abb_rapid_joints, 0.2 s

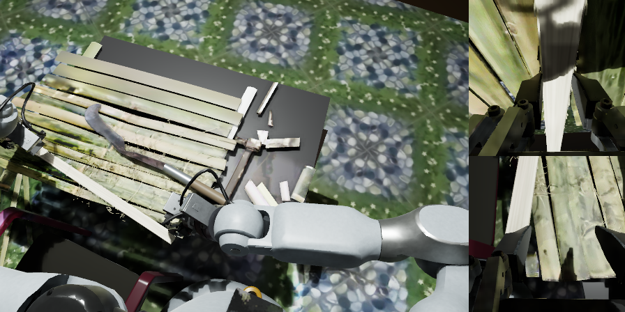R joints 8 83 -76 108 82 -37 23, 235 275 51, 4 64 -77, 100 -6 0, 61. L joints 150 -9 -91 -78 31 -15 50, 261 799 13, 7 41 -91, -99 16 0, 28. Camera 109 46 914, 36 15 -92, 39 -92 0
T_ROB_R: MoveAbsJ [8.5,82.8,-75.6,108.1,82.0,-37.5,23.0], vmax, fine, tool0;
T_ROB_R: g_MoveTo 61.2;
T_ROB_L: MoveAbsJ [150.0,-8.6,-91.2,-78.4,31.4,-15.1,50.3], vmax, fine, tool0;
T_ROB_L: g_MoveTo 27.8;

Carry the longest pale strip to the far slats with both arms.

T_ROB_R: g_MoveTo 60.0;
T_ROB_L: MoveAbsJ [149.7,-7.8,-91.0,-78.8,28.8,-11.6,52.9], vmax, fine, tool0;
T_ROB_L: g_MoveTo 0.0;
